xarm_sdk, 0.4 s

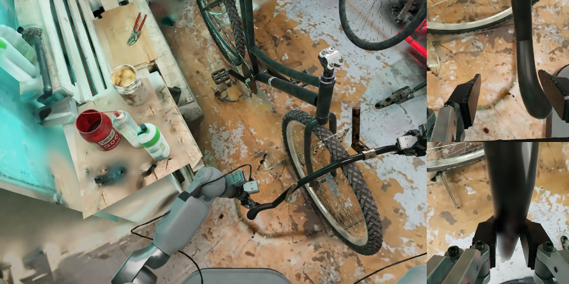R 529 -591 -29, 12 13 -98, 98 10 14, 23. L 369 -84 -136, 0 -53 -85, -97 -21 13, 57. Camera 147 -9 997, 38 8 -92, 3 -100 -8
right.set_servo_cartesian([529.2, -590.8, -29.4, 172.0, -6.8, 97.0])
right.set_gripper_position(199)
left.set_servo_cartesian([368.7, -84.4, -136.4, 171.1, -31.0, -73.3])
left.set_gripper_position(487)

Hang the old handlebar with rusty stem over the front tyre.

right.set_servo_cartesian([524.2, -584.7, -54.3, 174.7, -9.2, 95.7])
right.set_gripper_position(0)
left.set_servo_cartesian([386.3, -62.4, -96.0, 179.8, -33.4, -77.4])
left.set_gripper_position(490)
